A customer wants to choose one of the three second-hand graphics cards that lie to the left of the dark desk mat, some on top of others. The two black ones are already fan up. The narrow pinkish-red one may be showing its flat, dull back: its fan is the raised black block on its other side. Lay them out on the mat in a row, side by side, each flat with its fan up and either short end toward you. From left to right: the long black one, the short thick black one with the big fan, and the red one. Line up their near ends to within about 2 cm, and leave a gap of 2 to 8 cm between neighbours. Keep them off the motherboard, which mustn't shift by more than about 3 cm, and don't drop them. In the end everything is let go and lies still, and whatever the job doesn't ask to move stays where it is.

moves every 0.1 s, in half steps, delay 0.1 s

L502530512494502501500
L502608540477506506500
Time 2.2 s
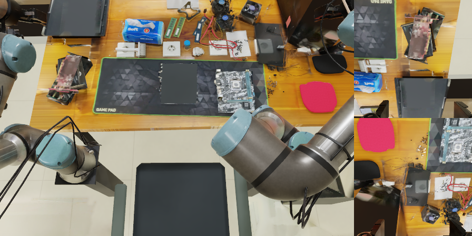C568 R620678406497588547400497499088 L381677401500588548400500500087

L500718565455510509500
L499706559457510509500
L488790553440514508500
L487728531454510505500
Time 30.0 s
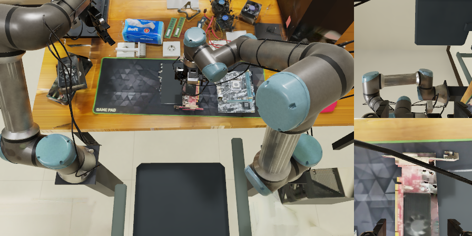C568 R513769397500600500400500505086 L436714415567500426500600499087

R500448502
R500450502
R500450502
R500450502
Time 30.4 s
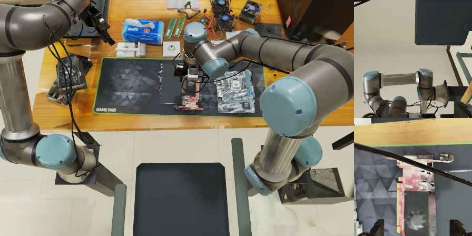C568 R513763397500600499400500505088 L436714415567500426500600499087

R500448500
R500452500
R500454500
R500462500
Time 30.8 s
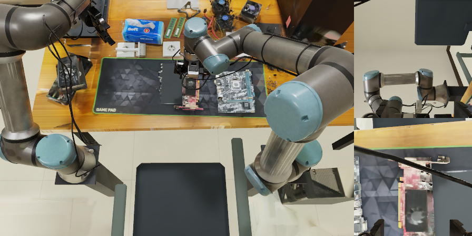C568 R513758397500600499400500505088 L436714415567500426500600499087

R498470500
R498478502
R498486502
R500490500
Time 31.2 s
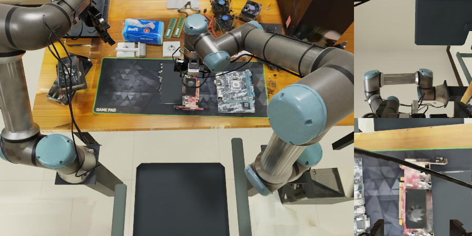C568 R513754397500600499400500505088 L436714415567500426500600499087

R500492500
R500494500
R500494500
hold
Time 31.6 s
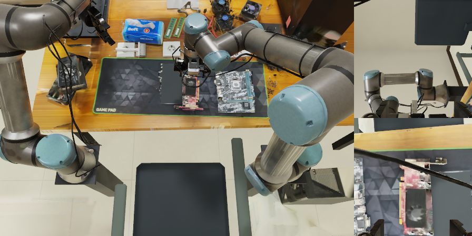C568 R513754397500600499400500505088 L436714415567500426500600499087

hold
hold
hold
hold
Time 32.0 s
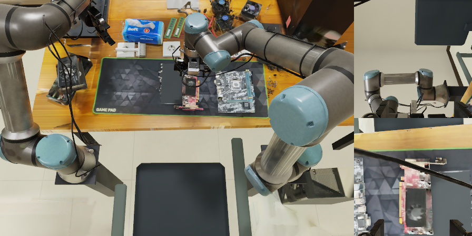C568 R513753397500600500400500505088 L436714415567500426500600500087

hold
L498502500
L488508500502498502500
L474516500505494505500
L455528499508490511500
L435536498511486516500
L416544497513482520500
L400554496516478526500
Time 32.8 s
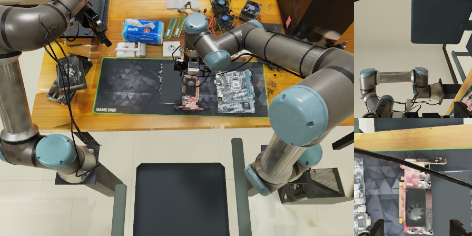C568 R513753397500600500400500505088 L431717415570504428496600502087

L384562495517472530500
L371570493520468535500
L363574492520462537500
L354576489519456541500
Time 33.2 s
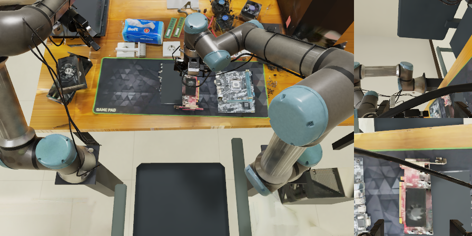C568 R513753397500600500400500505088 L418725415575517437484598508087

L350578488519452543500
L346576487518446546500
L343572483518442546500
L343568481516438546500
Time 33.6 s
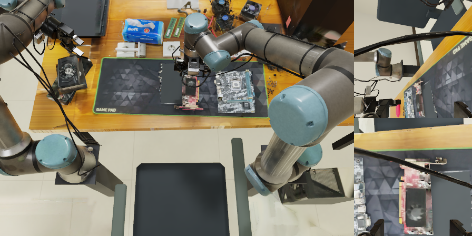C568 R513753397500600500400500505088 L401734414581536454465593510087

L344560477515434544500
L348554474513434542500
L355546471512432539500
L363538468512434537500
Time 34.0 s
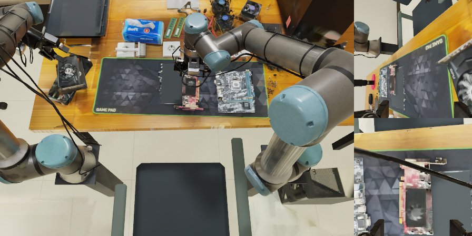C568 R513753397500600500400500505088 L382742412582553478446584504087

L373530466511436533500
L385524466509440529500
L399518466508446525500
L414512469507454521500
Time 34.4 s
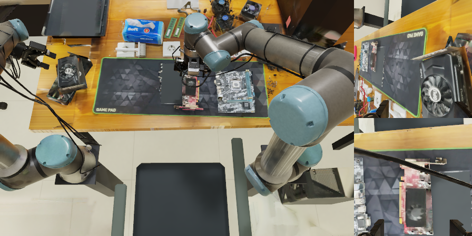C568 R513753397500600500400500505088 L367746408576565502436576492087

L433508472507462515500
L452504479504472512500
L469502487503482508500
L482500491503490504500
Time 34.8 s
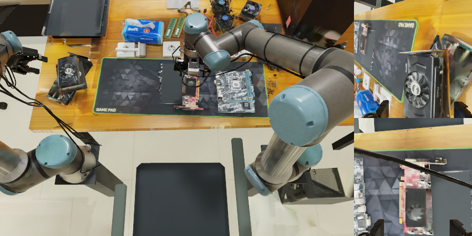C568 R513753397500600500400500505088 L358748405570570516432572483087

L491500495
L495498497
hold
hold
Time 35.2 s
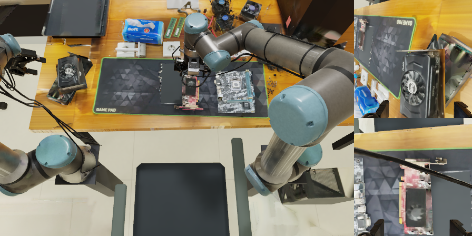C568 R513753397500600500400500505088 L356748404568570519432571481087

R487500506500498502500
R451496524502498510500
R394490548501496520500
R326482575503494532500
R258478596503490544500
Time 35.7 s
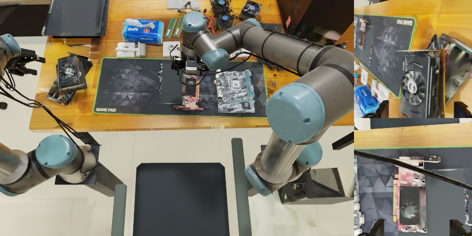C568 R508753400497600500400497504088 L356748404568570519432571481087

R294482580502492536500
R252480583501490544500
R215480579498486551500
R265484563499488543500
